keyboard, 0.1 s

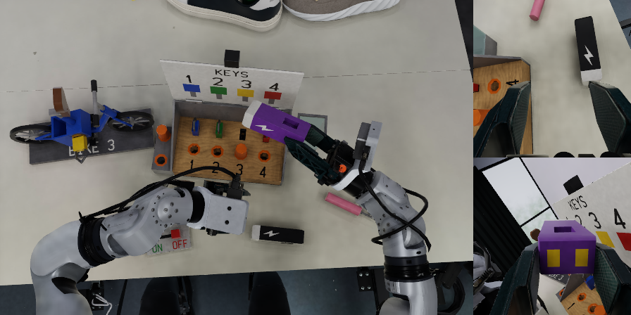R 88 612 205, -81 -23 55, 38 51 77, 38. L 10 720 107, 71 70 7, -17 26 -95, 47. Camera 835, 0 96 27, 100 0 0

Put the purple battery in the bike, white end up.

R> x38 L> a2 r13 w7 i4
